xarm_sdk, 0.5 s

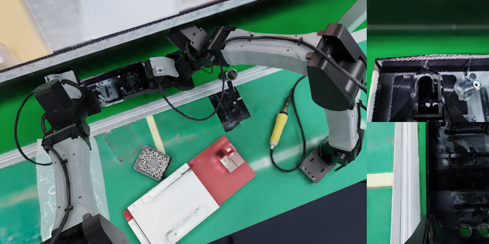R 464 -58 66, 24 62 -75, 92 -38 -3, 3. L 589 135 74, 62 -31 -72, -38 -92 8, 24. Camera 206 82 760, 19 -16 -97, -65 -76 0
right.set_servo_cartesian([463.7, -58.0, 65.9, -177.9, -41.7, 66.1])
right.set_gripper_position(24)
left.set_servo_cartesian([588.7, 135.0, 73.7, 173.9, -43.5, -18.0])
left.set_gripper_position(204)

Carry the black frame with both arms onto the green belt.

right.set_servo_cartesian([485.8, -59.3, 44.8, -178.4, -41.6, 66.6])
right.set_gripper_position(0)
left.set_servo_cartesian([609.9, 130.4, 48.3, 171.0, -43.0, -17.3])
left.set_gripper_position(0)
